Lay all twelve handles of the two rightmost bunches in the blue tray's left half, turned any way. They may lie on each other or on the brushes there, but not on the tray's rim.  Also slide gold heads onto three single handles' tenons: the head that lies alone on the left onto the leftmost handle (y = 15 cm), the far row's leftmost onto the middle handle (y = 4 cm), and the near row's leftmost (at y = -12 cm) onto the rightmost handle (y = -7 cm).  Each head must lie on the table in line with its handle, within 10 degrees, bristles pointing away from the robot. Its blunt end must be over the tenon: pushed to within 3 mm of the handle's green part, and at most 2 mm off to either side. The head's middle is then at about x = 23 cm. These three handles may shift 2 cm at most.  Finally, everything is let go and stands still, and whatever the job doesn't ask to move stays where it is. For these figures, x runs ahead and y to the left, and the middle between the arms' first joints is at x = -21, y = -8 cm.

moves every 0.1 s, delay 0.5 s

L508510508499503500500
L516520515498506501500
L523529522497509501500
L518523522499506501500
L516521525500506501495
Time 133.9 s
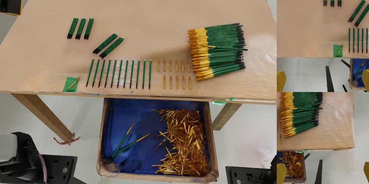C557 R594566335504589545600500492095 L417567348503590544600499495095

L518521526501506501495
L522525528500507501500
L518522524500506501500
L517522525500506501500
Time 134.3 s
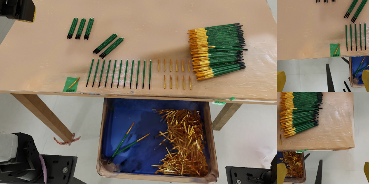C557 R594566335504589545600500492095 L422574351506592539599499487095

L519522525501506501500
L523527527500508501500
L519523523500507501500
L519523524500507501500
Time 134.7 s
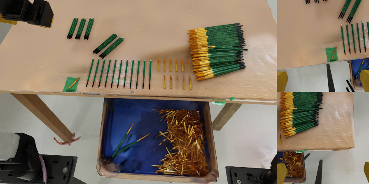C557 R594566335504589545600500492095 L428582357508593536598500479090

L520523525500508501500
L524527527500510501500
L520523522500508501500
L520522523500509501494
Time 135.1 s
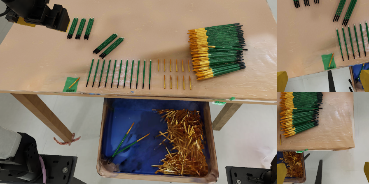C557 R594566335504589545600500492095 L435590363509594533596500472090

L522521524500509501494
L525526528500510501500
L522519525501509500500
L522517526502509500500
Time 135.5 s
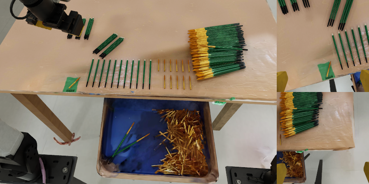C557 R594566335504589545600500492095 L441599369511595529594500465090

L523515528502510500500
L527519531501511499500
L524518525500509499500
L521517519500508499495
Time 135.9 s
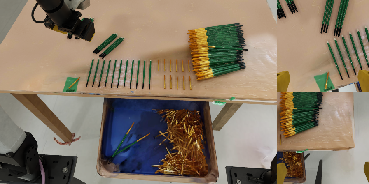C557 R594566335504589545600500492095 L447609374511596524590500457085

L518512517500508499495
L518509517501507499500
L517509516501507499500
L515509512500506499500
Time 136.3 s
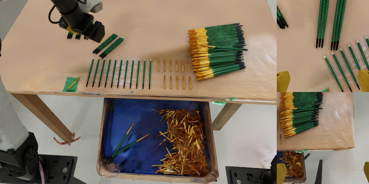C557 R594566335504589545600500492095 L453616382512597522587501450085

L513507510500505499500
L511505510500504498500
L511505508500504498500
L511505509500504498500
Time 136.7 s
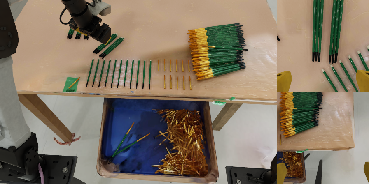C557 R594566335504589545600500492095 L457621386513597520583501445080

L511506508500504499500
L511505507500504499500
L509503505500504498500
L507501504500503498500
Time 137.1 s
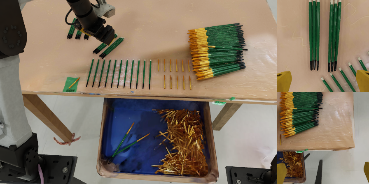C557 R594566335504589545600500492095 L460624388513597519582501442080

L506499504
L505499504
L505500504
L504501502
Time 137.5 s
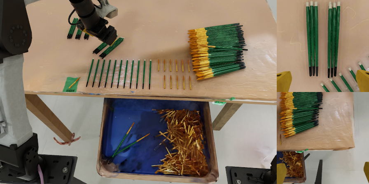C557 R594566335504589545600500492095 L461626389513597518580501441080

L503502500
hold
hold
hold
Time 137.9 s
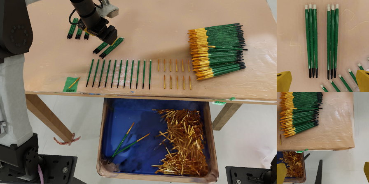C557 R594566335504589545600500492095 L462626390514597519580500440080

hold
hold
hold
L503509508
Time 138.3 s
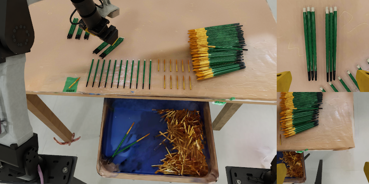C557 R594566335504589545600500492095 L463626390515597518579499439080

L506517515
L508523518
L507523515
L506517513
L504510512
L503507510
L502508507
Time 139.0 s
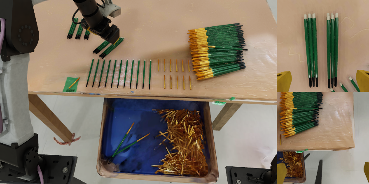C557 R594566335504589545600500492095 L464629393515597518579499438080

L502509506
L502510506
L502511505
L501509505
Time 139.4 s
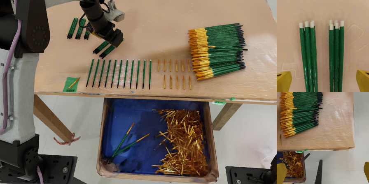C557 R594566335504589545600500492095 L466635396515597517578498438080

L501506504
L501503504
L500502503
L500502503
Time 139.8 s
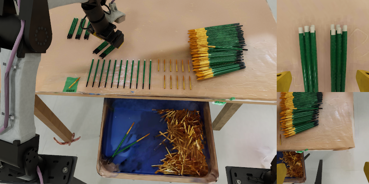C557 R594566335504589545600500492095 L466638397515597517578499438080

L500502502
L500502502
L500502502
L499502501
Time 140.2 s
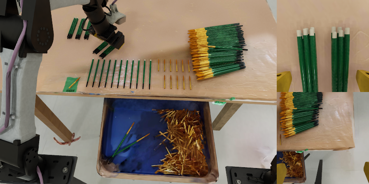C557 R594566335504589545600500492095 L467639398515597517578499438080

L499502500
hold
hold
hold
L499500499499500501495
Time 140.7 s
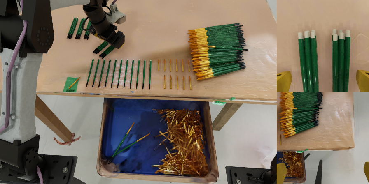C557 R594566335504589545600500492095 L467639399516597518578499438080

L499500499499501501495
L499500499499501501494
L499499499500501501494
L499499499500501501494
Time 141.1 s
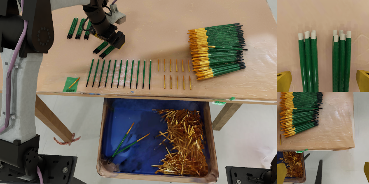C557 R594566335504589545600500492095 L467639399516597518579499439080

L499499499500500501494
L500499499500500500494
L500499500500500500494
L500499500500501500494
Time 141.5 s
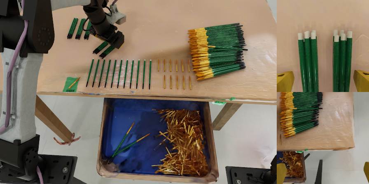C557 R594566335504589545600500492095 L467640399515597518579499439073

L501499500500501500494
L501499500500500500494
L501498500500500500494
L500499501500500500494
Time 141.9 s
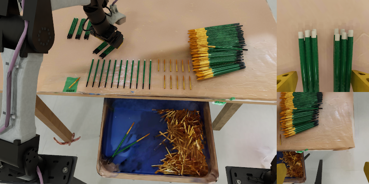C557 R594566335504589545600500492095 L467640399515597518579499439064

L500499501500500500494
L500500501500500500494
L499501500500500500494
L499501500500500500494
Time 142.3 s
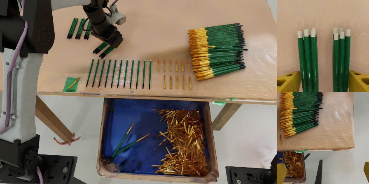C557 R594566335504589545600500492095 L467640398515597517579499438055

L499501500500500500494
L499502500500500500494
L499501500500500500494
L499501500500500500494
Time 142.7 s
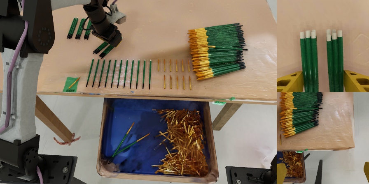C557 R594566335504589545600500492095 L467639399515597518579499438046

L500501500500500500494
L500501500500500500494
L500501499500500500495
L500501500500500500495
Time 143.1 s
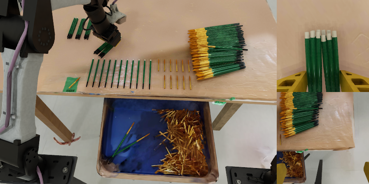C557 R594566335504589545600500492095 L467639399515597518579499438038

L501481502505500498507
L502460505509500497500
L505454492510498496500
L507449479511496496500
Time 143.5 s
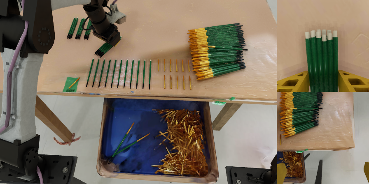C557 R594566335504589545600500492095 L467639399515597518579499438033

L509451473510495496500
L512460471509494496500
L512471470508492497500
L508482463505491498500
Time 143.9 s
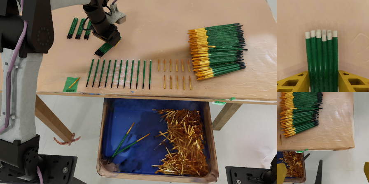C557 R594566335504589545600500492095 L467638398515597519579500438033

L506483475504492498500
L507481477506491497500
L507479476506491496500
L506481464505490497500
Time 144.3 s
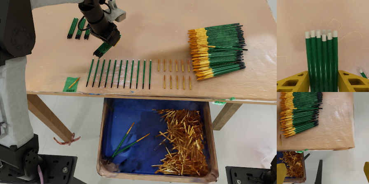C557 R594566335504589545600500492095 L469629388516596524580502440033

L507480475505492497500
L508481475506491497500
L506484473505490497500
L504487463504490498500
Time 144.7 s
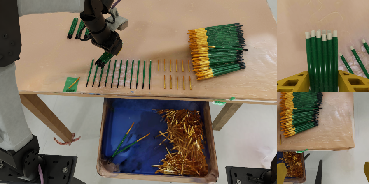C557 R594566335504589545600500492095 L471629376514596523583501444033

L505485473504492498500
L505484474505491497500
L504486471504490497500
L503488461503489498500
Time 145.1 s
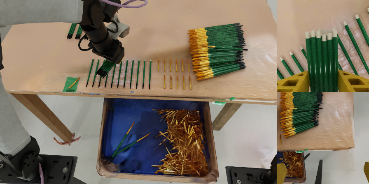C557 R594566335504589545600500492095 L473627365514596525585501448033

L504487471503491498500
L503488471503490498500
L500491468503489499500
L499492460502488499500
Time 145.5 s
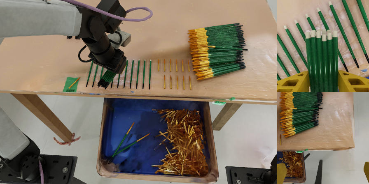C557 R594566335504589545600500492095 L475627354512596526588502452033

L499491469502490499500
L499491471502489498500
L498495468502488499500
L498497459501488500500
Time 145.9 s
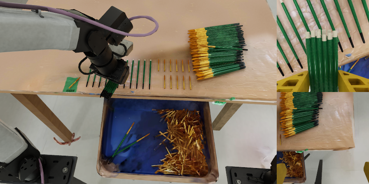C557 R594566335504589545600500492095 L477625343512596527590501457033

L498496468501490500500
L496504475503490499500
L495514477504490499500
L497522473505491499500
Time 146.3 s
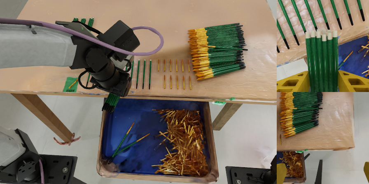C557 R594566335504589545600500492095 L479625332511596528592501461033

L502513482505493497500
L504516493506494495500
L505524500507495495500
L503536498507497496500
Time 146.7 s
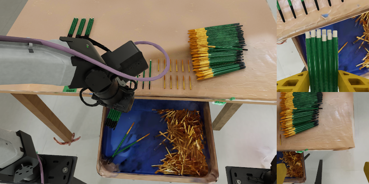C557 R594566335504589545600500492095 L480627320508596527594502466033

L504528498506498497500
L508526500507498495500
L512526503508498493500
L510535501508499494500
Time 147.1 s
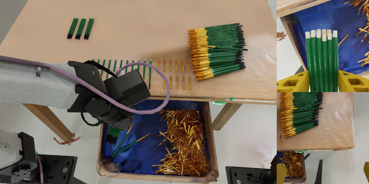C557 R594566335504589545600500492095 L480634312507595529595502467033

L507526501507499495500
L510524503507498494500
L513525505507498493500
L510532504507498494500
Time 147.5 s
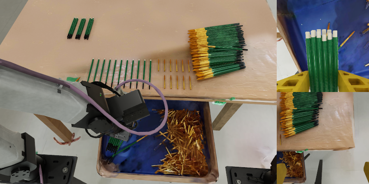C557 R594566335504589545600500492095 L480646310507595531594504467033

L505526503506498495500
L507520505505498494500
L511514507505498493500
L509515507505498495500
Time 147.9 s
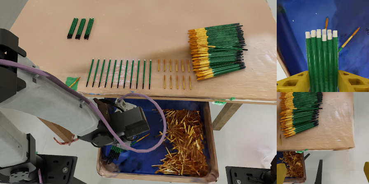C557 R594566335504589545600500492095 L480657308508594534594504465033

L505513506504498496500
L504510506504498497500
L504506505504498497500
L503505505504498497500
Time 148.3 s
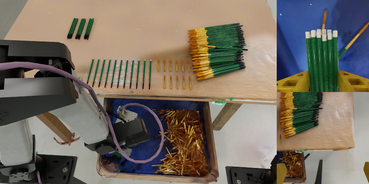C557 R594566335504589545600500492095 L480668307509593535593504465033

L502505505503498498500
L502505504503498498500
L501506504503498499500
L502503504503498499500
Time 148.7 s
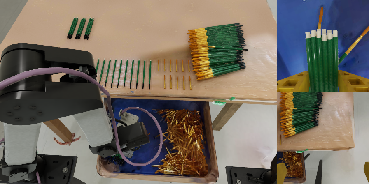C557 R594566335504589545600500492095 L481674308511593536594503465033

L502500505503498499500
L503497505503498498500
L503497505503498498500
L502497504503498499500
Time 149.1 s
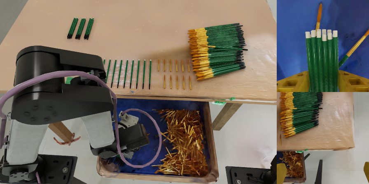C557 R594566335504589545600500492095 L481676308512593536594502465033

L501497504503498499500
L500497504503498500500
L500498503
L501498501
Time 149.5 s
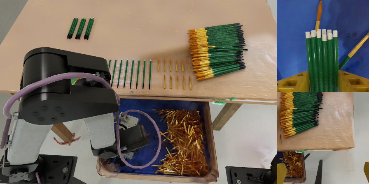C557 R594566335504589545600500492095 L481678308512592536594502465033

hold
hold
hold
hold
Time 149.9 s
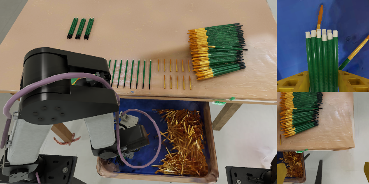C557 R594566335504589545600500492095 L481677309512592538594502466033

hold
hold
hold
hold
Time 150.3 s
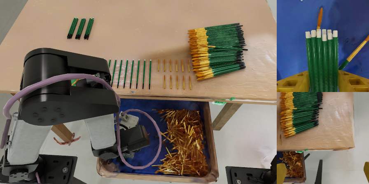C557 R594566335504589545600500492095 L482677309512591539594502467033

hold
hold
L501499500500500499516
L501499500500500499516
L501499500500500499510
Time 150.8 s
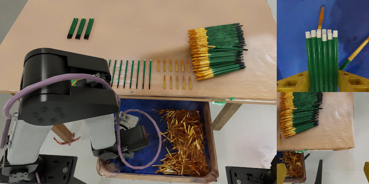C557 R594566335504589545600500492095 L481677309511591539594503467033

hold
hold
hold
L501475500
L500451500
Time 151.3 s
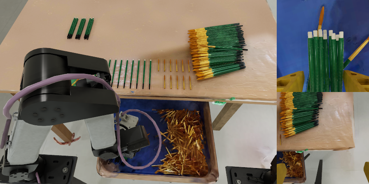C557 R594566335504589545600500492095 L481677309511591539594503467048

L502432502
L498429502498499503500
L496440506495496510500
L498446510493494513500
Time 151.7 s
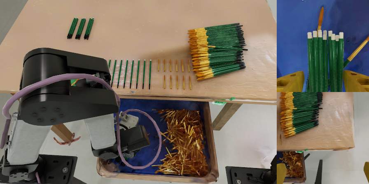C557 R594566335504589545600500492095 L482676309512591539594502467048

L504450517492491513500
L506452519491490512500
L507465521491491511495
L508480522491492510495
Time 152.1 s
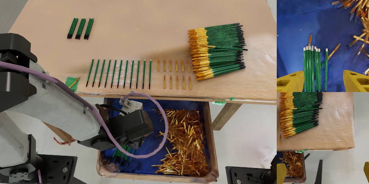C557 R594566335504589545600500492095 L489653311522588542594493467048

L507495523491493511500
L502505515492495511500
L507506518493495508495
L512508523494495506495
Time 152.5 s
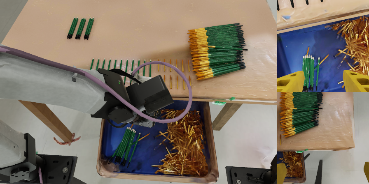C557 R594566335504589545600500492095 L498632319516589542597494475047

L518509530494494504494
L515510526495495503495
L512510521495497503494
L510510517495497504494
